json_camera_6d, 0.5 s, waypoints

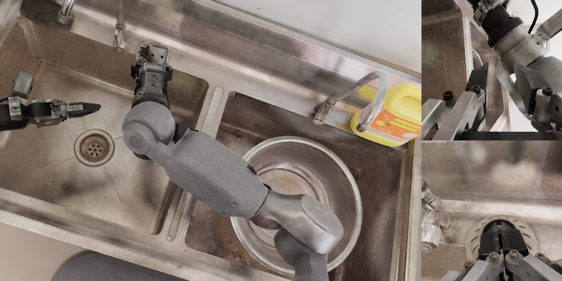R -142 -223 923, -9 -67 73, 98 7 19, 6. L -233 -64 754, 91 -14 40, 38 -12 -92, 27. Camera 863, 19 -29 -94
{"right": {"position": [-0.142, -0.223, 0.923], "rotation": [0.179, -0.735, -0.654, 0.979, 0.070, 0.190], "gripper": 0.006}, "left": {"position": [-0.233, -0.064, 0.754], "rotation": [-0.173, -0.983, 0.054, 0.382, -0.118, -0.917], "gripper": 0.027}}

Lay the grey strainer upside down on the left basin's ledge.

{"right": {"position": [-0.142, -0.228, 0.933], "rotation": [0.172, -0.735, -0.656, 0.981, 0.064, 0.185], "gripper": 0.000}, "left": {"position": [-0.233, -0.064, 0.754], "rotation": [-0.173, -0.983, 0.055, 0.382, -0.118, -0.917], "gripper": 0.028}}
